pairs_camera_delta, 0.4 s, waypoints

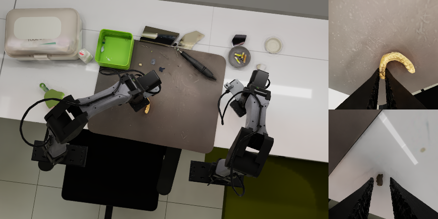R 303 -14 1323, 1 12 99, 81 -59 7, 35. L -108 -36 1329, -1 15 99, 55 83 -11, 13. Camera 1337, 0 -13 -99

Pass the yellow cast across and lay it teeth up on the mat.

R: position x=-1 y=+3 z=+0 rotation rx=-0.5 ry=-0.3 rz=+0.1 grip=+1 | L: position x=+1 y=-1 z=-2 rotation rx=+0.1 ry=+0.4 rz=+0.0 grip=-13
